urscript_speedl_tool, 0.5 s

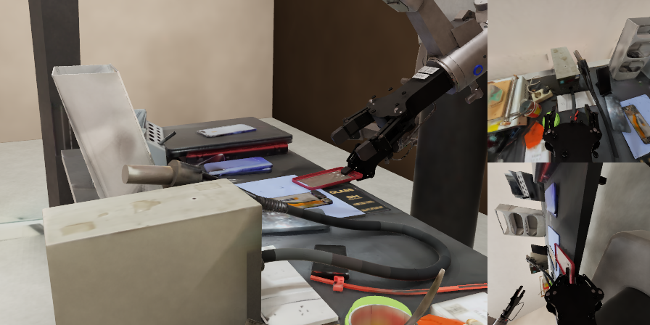R 235 375 1103, -77 42 -49, 35 91 22, 12. L 139 170 627, -80 57 -18, -21 2 98, 70. Camera 384, 0 30 95, 100 0 0

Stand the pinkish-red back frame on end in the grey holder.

speedl(in_tool([-0.003, -0.065, -0.014, 0.00, 0.00, 0.01]), a=5) # right
rq_move(255) # right
speedl(in_tool([0.000, 0.000, 0.000, 0.00, 0.00, 0.00]), a=5) # left
rq_move(0) # left
